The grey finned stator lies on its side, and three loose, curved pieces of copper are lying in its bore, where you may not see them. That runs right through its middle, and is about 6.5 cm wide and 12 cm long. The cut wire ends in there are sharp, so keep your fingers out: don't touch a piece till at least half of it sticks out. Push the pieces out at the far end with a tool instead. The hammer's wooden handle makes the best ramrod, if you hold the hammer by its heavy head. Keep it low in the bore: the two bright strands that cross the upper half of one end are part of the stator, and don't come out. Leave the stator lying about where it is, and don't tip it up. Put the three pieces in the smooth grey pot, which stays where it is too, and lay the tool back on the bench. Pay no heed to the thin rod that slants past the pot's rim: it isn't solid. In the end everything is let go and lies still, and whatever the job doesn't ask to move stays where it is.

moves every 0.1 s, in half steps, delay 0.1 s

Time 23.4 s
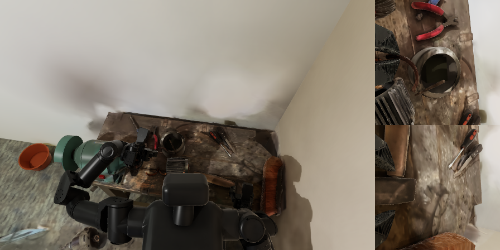C557 R570809352516569571597500477064e580747227 L453782395524586545592494462008e378744323

L563532601479490516493e594470630
L558536583482488518493
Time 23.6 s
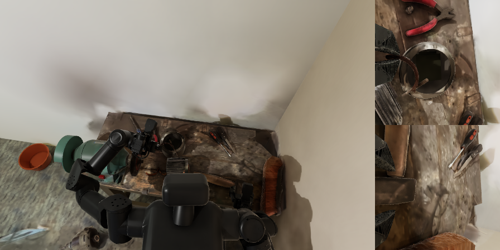C557 R570809352516569571597500477064e580747227 L459786404521590539593495463008e387744336

L548536568485488515493
L528548540493492509493
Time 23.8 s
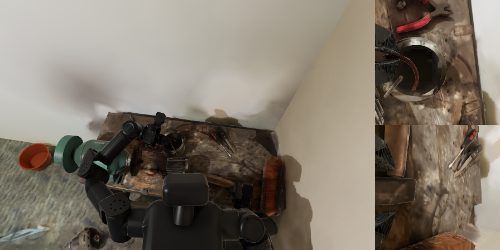C557 R570809352516569571597500477064e580747227 L464789412514593534595498467008e396742346

L512560517e509494509
L500556500e488490497
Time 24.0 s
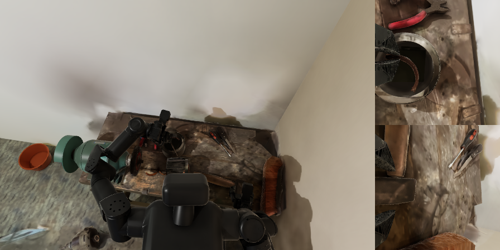C557 R570809352516569571597500477064e580747227 L467794416511594533595499469008e401742349

L490538499
L496516500500500500514
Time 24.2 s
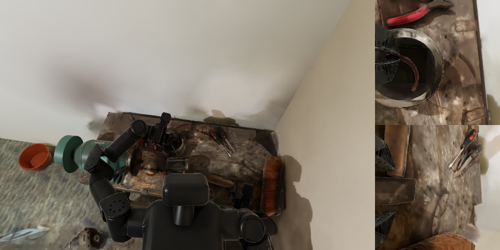C557 R570809352516569571597500477064e580747227 L467799416511594533595500470008e400741349

L498508498498500500511
L496504498500500500509
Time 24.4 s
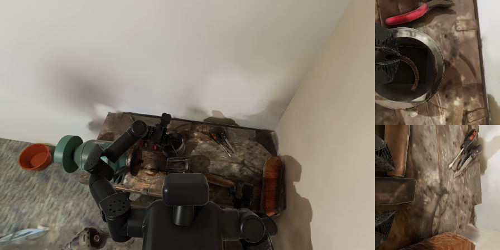C557 R570809352516569571597500477064e580747227 L467800416511594533595499469012e400741349

L498502498
L498504498
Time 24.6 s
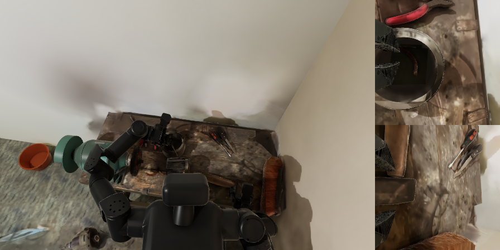C557 R570809352516569571597500477064e580747227 L467800416511594533595499469018e400741349

L498504498
hold
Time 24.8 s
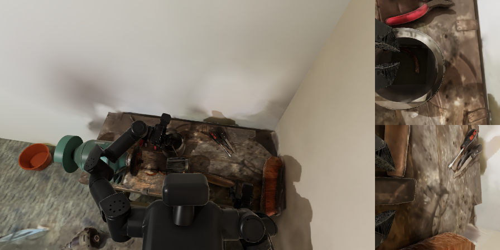C557 R570809352516569571597500477064e580747227 L467800416511594533595499469018e400741349

L493478489
L490454479
